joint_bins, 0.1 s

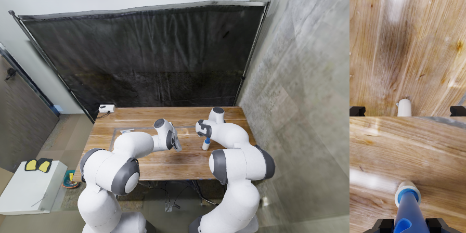R joints 8 14 -13 -125 4 138 22, 555 -296 198, -1 -1 -100, 27 -96 0, 29. L joints 5 14 -35 -130 -27 157 -64, 502 -51 217, 11 -41 -90, 97 26 0, 77. Camera -52 6 1165, 64 -3 -77, -4 -100 2

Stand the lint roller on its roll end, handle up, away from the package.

128 128 128 128 128 128 128 60 128 128 128 128 128 128 128 255
